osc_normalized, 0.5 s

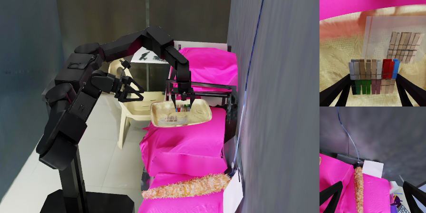R 346 -300 400, 94 1 -33, 11 -95 29, 99. L 493 104 81, 3 -17 -99, -100 -9 -2, 72. Camera 546 -1488 1166, -9 82 -56, 99 11 0

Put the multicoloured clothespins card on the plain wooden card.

[0.000, 0.000, 0.000, 0.000, 0.000, 0.000, -0.98, -0.226, -0.228, -0.123, -0.166, -0.016, -0.012, -0.22]
